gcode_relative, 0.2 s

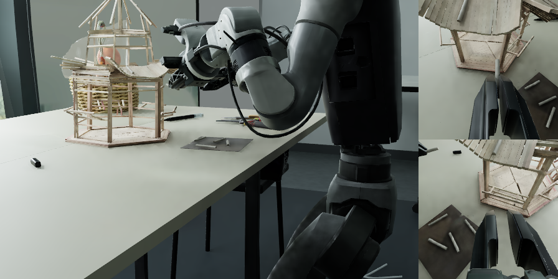R 307 -92 108, 65 65 -41, 71 -71 1, 11. L 301 73 127, 77 -47 -44, -54 -84 -4, 3. Camera -128 922 199, 38 -91 -18, -92 -39 0

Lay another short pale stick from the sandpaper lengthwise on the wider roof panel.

T1 G91 G1 X-5.4 Y22.7 Z-24.9 A-4.1 B3.2 C20.6 S10.9
T2 G91 G1 X34.5 Y2.3 Z32.0 A-2.4 B-2.8 C-5.9 S0.0
